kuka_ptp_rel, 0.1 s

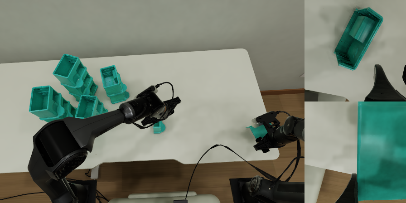R joints -28 91 -27 -9 27 -42, 176 -421 91, 1 -11 -99, 37 -92 11, 79. L joints -50 111 -75 7 41 -85, 281 -13 147, 20 -20 -96, 47 -84 27, 29. Camera 25 8 852, 40 3 -91, -1 -100 -4

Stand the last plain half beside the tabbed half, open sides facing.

R: PTP_REL {A1 7.00, A2 -4.03, A3 3.89, A4 5.55, A5 -6.82, A6 2.04}
R: GRIP(39.1)
L: PTP_REL {A1 2.24, A2 -0.86, A3 -0.44, A4 -7.18, A5 0.40, A6 -1.32}
L: GRIP(30.5)
